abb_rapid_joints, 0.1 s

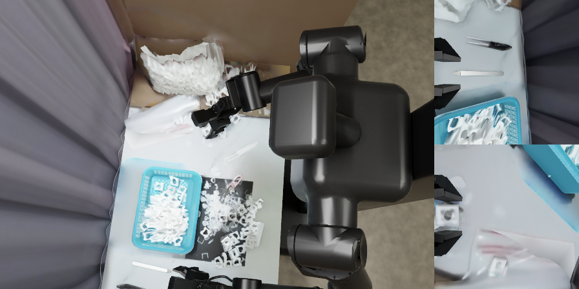R joints 19 -16 17 -119 10 63 22, 313 -151 17, 42 27 -87, 54 -84 0, 42. L joints 31 23 17 -126 21 54 -9, 350 369 106, 68 -7 -73, -10 -99 0, 32. Camera 232 228 1366, 3 -24 -97, -99 -10 0
T_ROB_R: MoveAbsJ [18.9,-16.4,17.4,-119.1,9.8,63.1,21.9], vmax, fine, tool0;
T_ROB_R: g_MoveTo 42.0;
T_ROB_L: MoveAbsJ [30.9,23.1,17.4,-126.0,20.8,53.6,-9.5], vmax, fine, tool0;
T_ROB_L: g_MoveTo 32.1;

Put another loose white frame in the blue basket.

T_ROB_R: MoveAbsJ [19.1,-16.3,17.4,-119.0,9.8,62.3,21.5], vmax, fine, tool0;
T_ROB_R: g_MoveTo 0.0;
T_ROB_L: g_MoveTo 34.1;
